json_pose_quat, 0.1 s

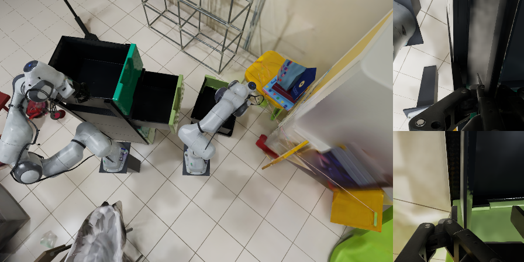R 589 -695 303, 23 5 -97, 28 95 12, 68. L 232 330 897, 5 -29 -96, 99 -11 9, 5. Camera -313 -311 1944, 32 1 -95, 3 -100 0
{"right": {"position": [0.589, -0.695, 0.303], "rotation": [0.112, 0.147, 0.982, 0.042], "gripper": 0.068}, "left": {"position": [0.232, 0.330, 0.897], "rotation": [0.126, 0.742, 0.654, -0.076], "gripper": 0.005}}

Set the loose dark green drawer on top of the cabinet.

{"right": {"rotation": [0.113, 0.147, 0.982, 0.042]}, "left": {"position": [0.227, 0.322, 0.857], "rotation": [0.142, 0.743, 0.649, -0.079], "gripper": 0.000}}
